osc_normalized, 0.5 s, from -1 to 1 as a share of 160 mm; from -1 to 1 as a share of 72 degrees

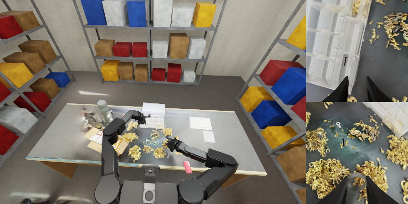R 414 -125 119, 49 53 -69, 78 -62 7, 24. L 623 92 121, 18 -39 -90, -98 -16 -12, 24. Camera -100 -19 1156, 70 3 -71, 5 -100 0

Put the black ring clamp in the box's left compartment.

[0.091, 0.306, 0.233, 0.142, -0.311, 0.307, 1.00, -0.517, -0.035, 0.243, -0.363, 0.209, 0.065, 0.09]
